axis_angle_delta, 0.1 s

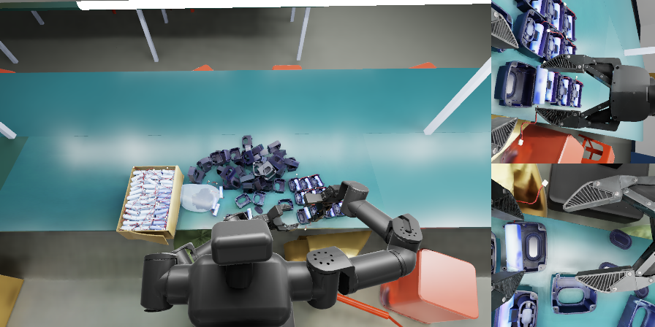R 373 -324 65, -5 34 -94, 99 17 0, 65. L 352 -257 72, 30 -85 -42, -94 -33 0, 85. Camera -93 -23 1317, 52 0 -86, -1 -100 -1

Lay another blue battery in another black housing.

right position: -0.2 -0.3 -0.7; rotation: -0.48 0.86 -0.15 0.2; gripper: 5.4
left position: 0.2 -0.6 -0.2; rotation: -0.95 -0.07 0.30 0.2; gripper: 8.6
